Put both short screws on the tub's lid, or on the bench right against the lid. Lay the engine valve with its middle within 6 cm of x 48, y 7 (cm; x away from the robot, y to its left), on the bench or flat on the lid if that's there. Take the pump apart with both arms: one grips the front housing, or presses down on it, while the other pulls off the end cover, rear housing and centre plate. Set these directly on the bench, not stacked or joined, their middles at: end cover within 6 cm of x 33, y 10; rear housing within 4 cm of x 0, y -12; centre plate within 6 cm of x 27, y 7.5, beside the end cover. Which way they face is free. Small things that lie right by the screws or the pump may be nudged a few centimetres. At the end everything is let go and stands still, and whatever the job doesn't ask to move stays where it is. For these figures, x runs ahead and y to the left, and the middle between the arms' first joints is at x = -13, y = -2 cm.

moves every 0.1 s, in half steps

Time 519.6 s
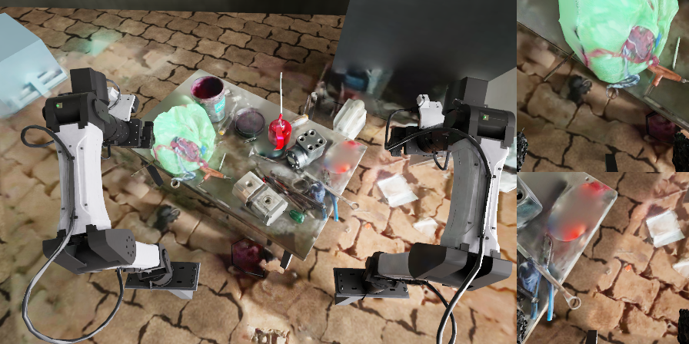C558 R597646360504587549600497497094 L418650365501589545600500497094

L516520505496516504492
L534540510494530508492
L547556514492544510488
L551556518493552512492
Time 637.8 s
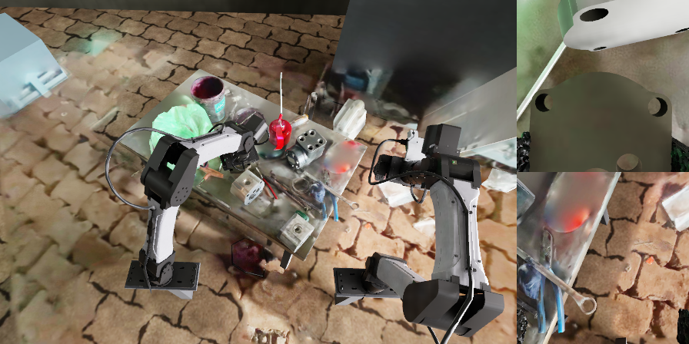C558 R594668353501585552598510482093 L480714391484593534593503536079

hold
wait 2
L502510504
L502520506
L502526506502500500490
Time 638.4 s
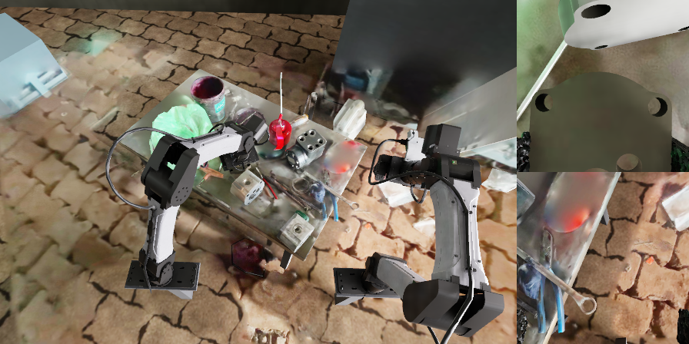C558 R594668353501585552598510482093 L480715391484593533593503536079

L502524508
L502522508
L502524508
L500528508
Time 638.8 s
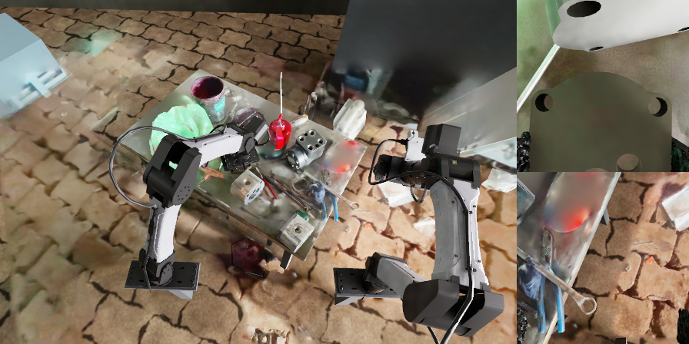C558 R594668353501585552598510482093 L481716392484593534593503536079

L498528506
L498530504
L496530504504502502490
L496526502
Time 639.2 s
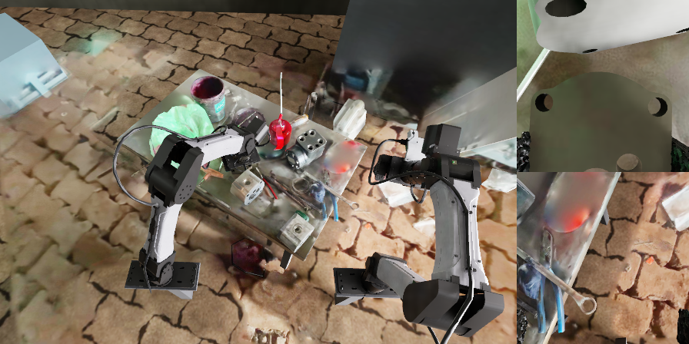C558 R594668353501585552598510482093 L481718393484592535593502536079

L494524500
L494522498
L494522496
L494522496
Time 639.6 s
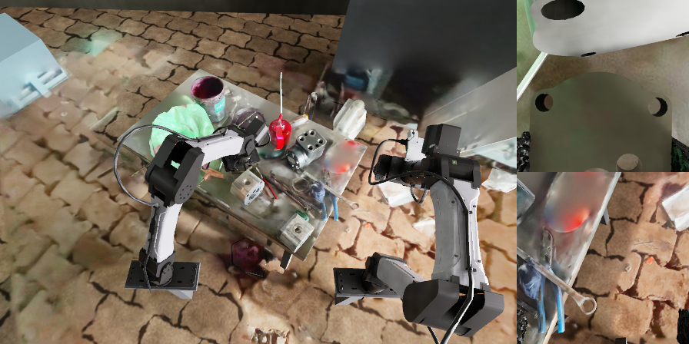C558 R594668353501585552598510482093 L481719393484592536593502536079

L494518496
L498510498
hold
hold
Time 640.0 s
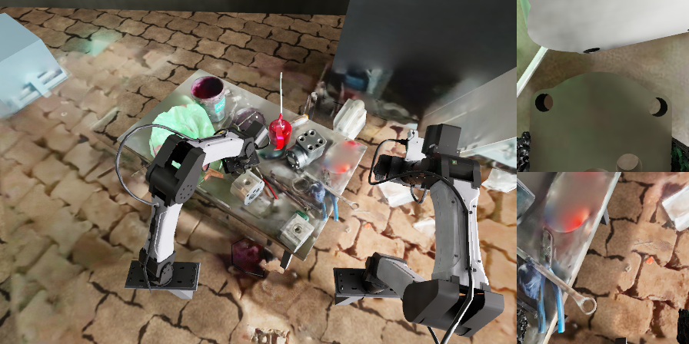C558 R594668353501585552598510482093 L480721393484592536593503536079

hold
hold
hold
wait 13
L498500498498500500514
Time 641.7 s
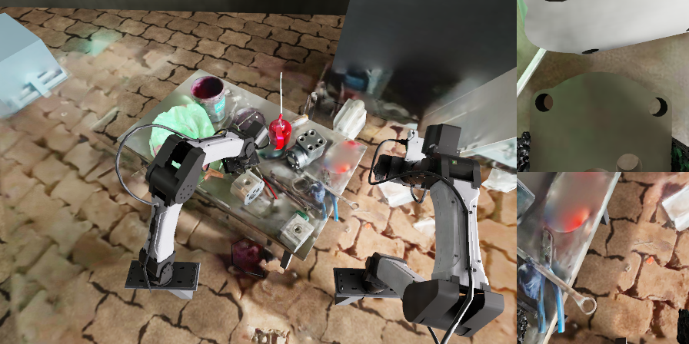C558 R594668353501585552598510482093 L481721393484592536594503535079

L498498498498500500513
L498498498498500500511
hold
L498474498
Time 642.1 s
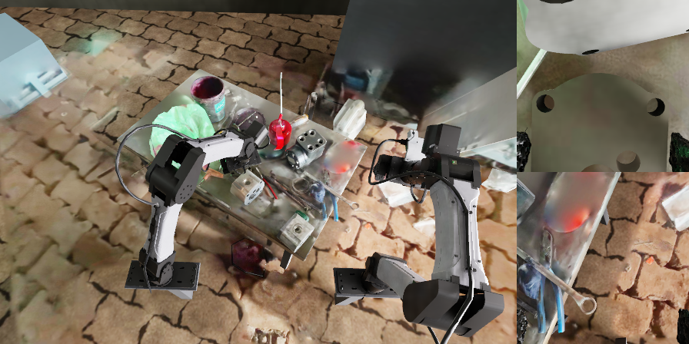C558 R594668353501585552598510482093 L480721393484592536594503535090

L498450498
L502408498
L508370498
L504348500506512494500
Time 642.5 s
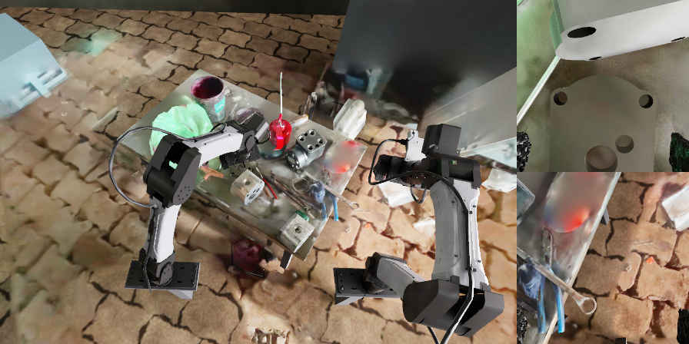C558 R594668353501585552598510482093 L481711393484592537594503535090

L496350492508526492500
L477368477506538496500
L467382474506546498500
L450400468506548500500
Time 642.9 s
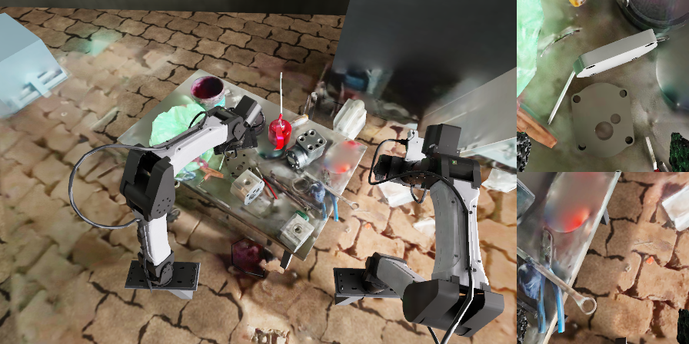C558 R594668353501585552598510482093 L478689392493588546598498518090

L436416461506550502500
L430432455508550502500
L430438457510552500500
L448454467512546499500
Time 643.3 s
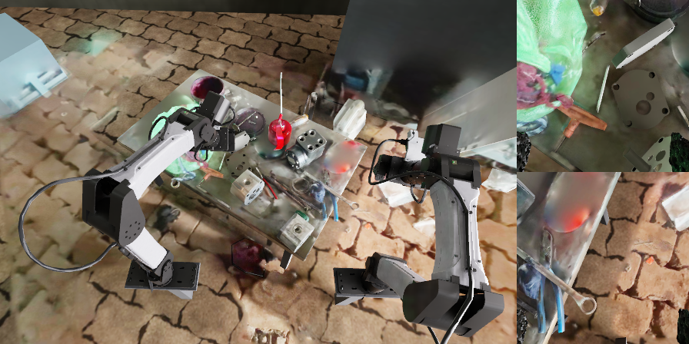C558 R594668353501585552598510482093 L463678384500587550600502498090

L471466483512538497500
L492478494510530496500
L502484500508524494500
L502484502508520492500
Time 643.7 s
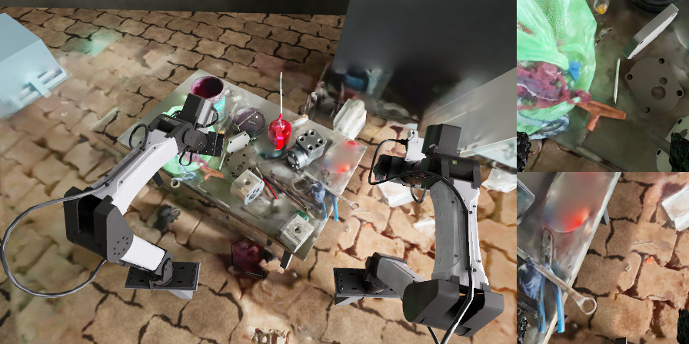C558 R594668353501585552598510482093 L458676381504586551599504486090

L500480504510516490500
L500478504510514490500
L502476504510512490500
L502478504510512490500
